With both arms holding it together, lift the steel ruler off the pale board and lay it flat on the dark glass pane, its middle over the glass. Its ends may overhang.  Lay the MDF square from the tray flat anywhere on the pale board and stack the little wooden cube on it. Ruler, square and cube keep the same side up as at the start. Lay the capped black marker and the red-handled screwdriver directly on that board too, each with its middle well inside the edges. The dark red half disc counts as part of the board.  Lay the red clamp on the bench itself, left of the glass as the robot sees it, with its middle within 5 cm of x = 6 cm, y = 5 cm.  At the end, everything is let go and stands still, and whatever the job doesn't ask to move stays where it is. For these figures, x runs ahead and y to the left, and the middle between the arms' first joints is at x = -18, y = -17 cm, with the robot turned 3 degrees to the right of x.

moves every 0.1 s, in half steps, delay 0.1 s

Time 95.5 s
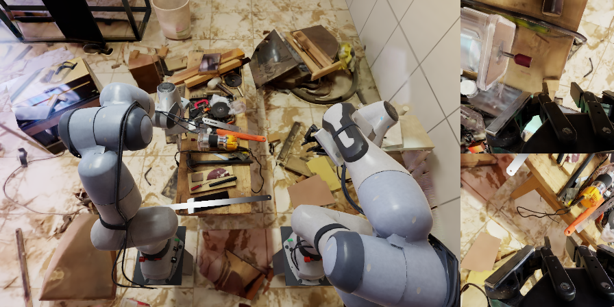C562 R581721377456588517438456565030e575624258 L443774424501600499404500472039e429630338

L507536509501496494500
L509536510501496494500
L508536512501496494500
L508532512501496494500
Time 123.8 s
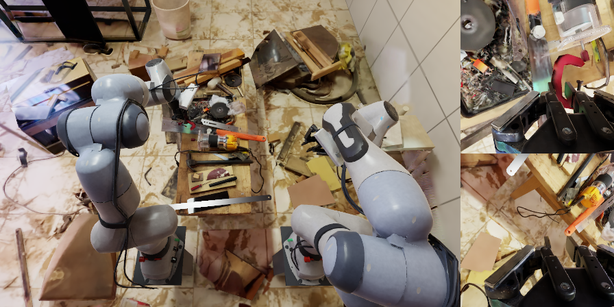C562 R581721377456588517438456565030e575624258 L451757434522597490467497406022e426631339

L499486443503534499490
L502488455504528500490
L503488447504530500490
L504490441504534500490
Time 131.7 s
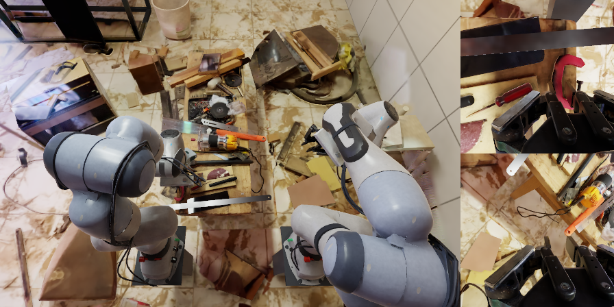C562 R581721377456588517438456565030e575624258 L450779352500596472400499496022e438618308

L502500505
L500498504
L500498504
hold
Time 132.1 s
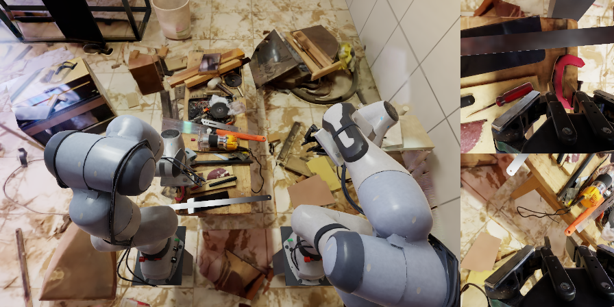C562 R581721377456588517438456565030e575624258 L450780353500596472400499496022e438618309

hold
hold
hold
L498498499500498500514
L498498499498498499508
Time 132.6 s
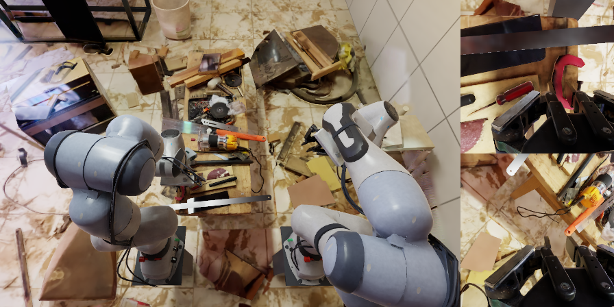C562 R581721377456588517438456565030e575624258 L450780353500596472400499496022e438618309

L498498499498500499508
hold
hold
L499496497
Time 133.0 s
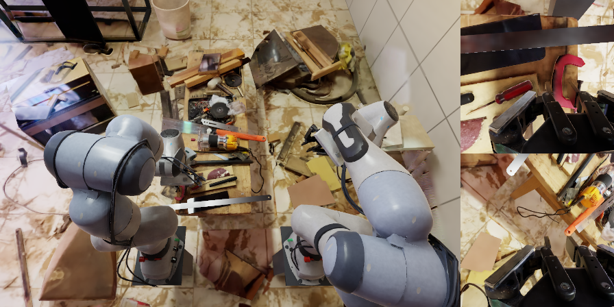C562 R581721377456588517438456565030e575624258 L450780353500596472400499496030e438618309

L500482500
L500466504
L500444511
L498422514
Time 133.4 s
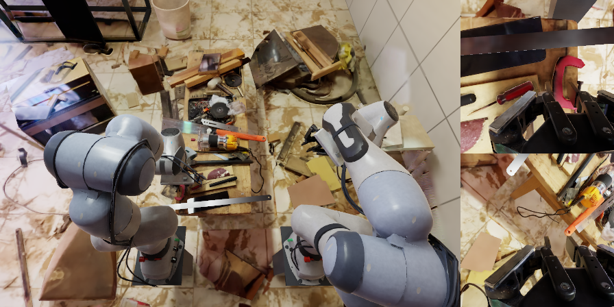C562 R581721377456588517438456565030e575624258 L450778353500595470400499496030e438618308

L496404520
L497394523509500499500
L500388526509502499500
L504388526509502499500
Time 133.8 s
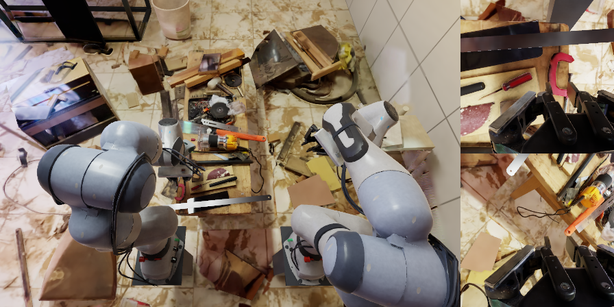C562 R581721377456588517438456565030e575624258 L449768356500595468400498495030e440617298

L508404521508502497500
L512418518506502496500
L512448507504502495500
L513470501504502495500
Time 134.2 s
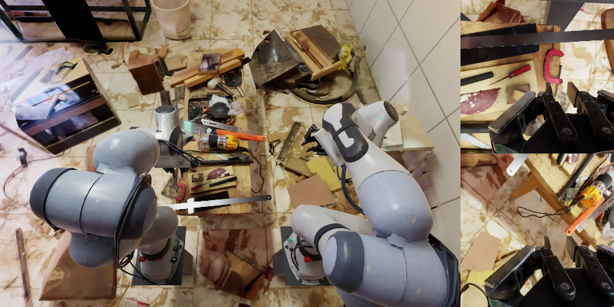C562 R581721377456588517438456565030e575624258 L448755361498595470400497495030e442617287

L512486497504502495500
L513490495502502494500
L513492495502502494500
L513492495502502494500
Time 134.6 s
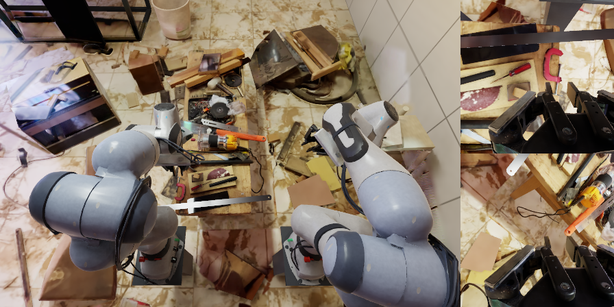C562 R581721377456588517438456565030e575624258 L449753361499595470400497495030e442617285

L511492494504502495500
L507492494
L502494494
L498498495
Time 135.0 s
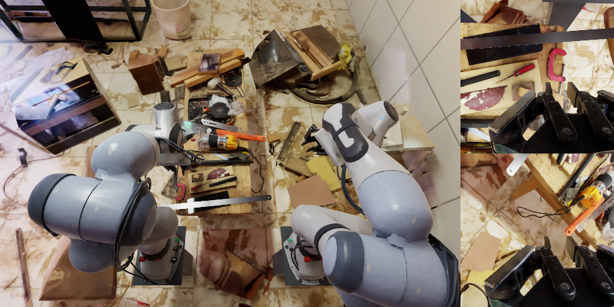C562 R581721377456588517438456565030e575624258 L450752361501596471400499496030e442617284

L496502494
L496504494
L497504497
L500504500
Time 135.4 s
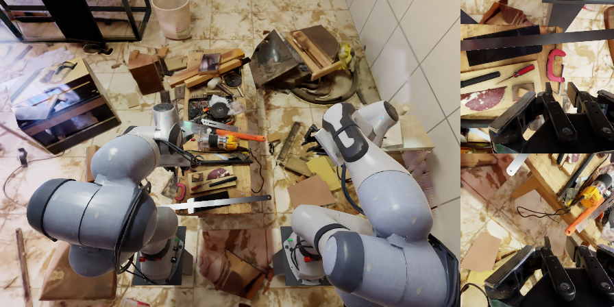C562 R581721377456588517438456565030e575624258 L450751360500596472400499496030e443618282

L501502503
L500502504
L500502504
L500502504
L500502504
L500502504
L500502504
hold
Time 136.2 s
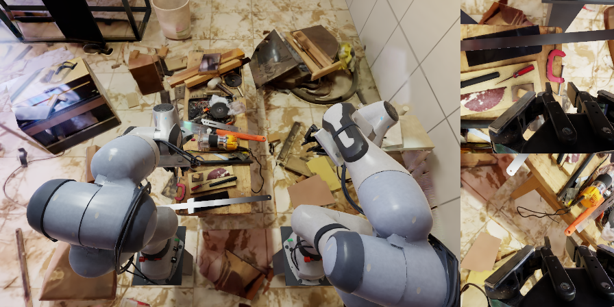C562 R581721377456588517438456565030e575624258 L450751360500596472400499496030e443618282

hold
hold
hold
hold
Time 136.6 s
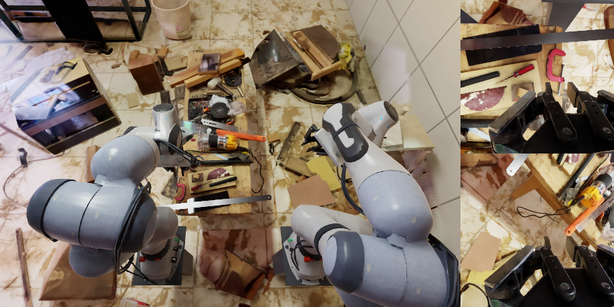C562 R581721377456588517438456565030e575624258 L450751360500596472400499496030e443618282

hold
hold
hold
hold
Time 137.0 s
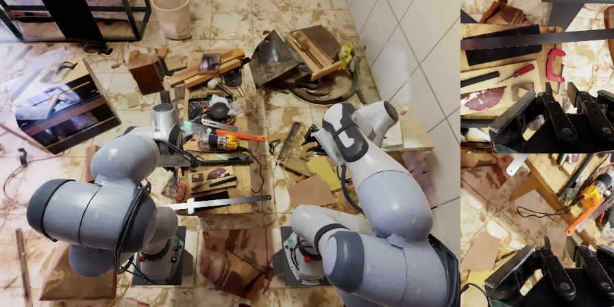C562 R581721377456588517438456565030e575624258 L450751360500596472400499496030e443618282

hold
hold
hold
hold
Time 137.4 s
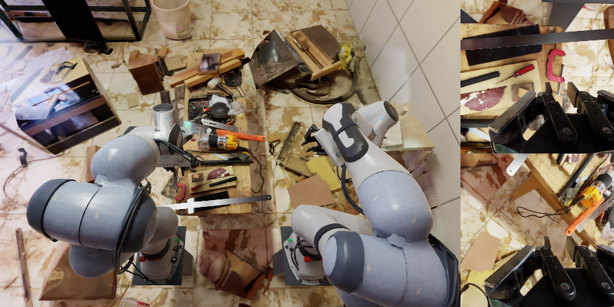C562 R581721377456588517438456565030e575624258 L450751360500596472400499496030e443618282

done
